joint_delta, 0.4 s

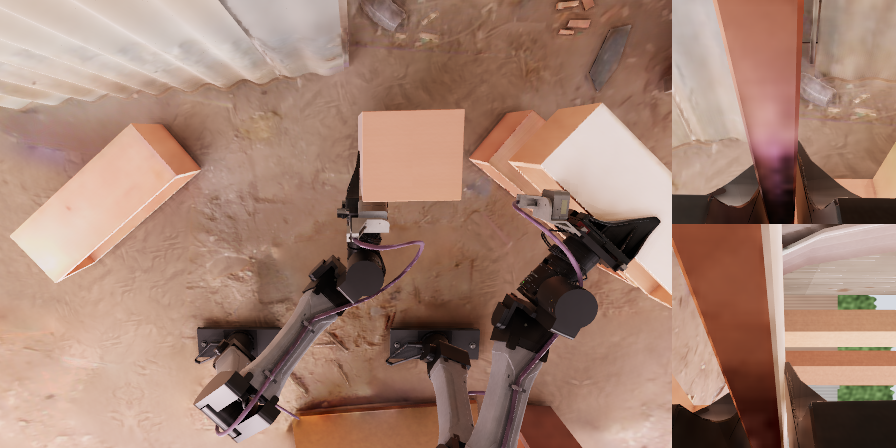R joints -23 75 50 24 19 -90, 356 -476 327, 74 -67 -2, 2 0 100, 11. L joints -46 108 67 42 -46 1, 448 -56 230, 100 1 1, 1 -100 0, 10. Camera 490 -37 999, -20 4 -98, -1 -100 -3

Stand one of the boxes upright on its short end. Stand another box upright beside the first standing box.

R500500500500500500489 L502506500504505502490
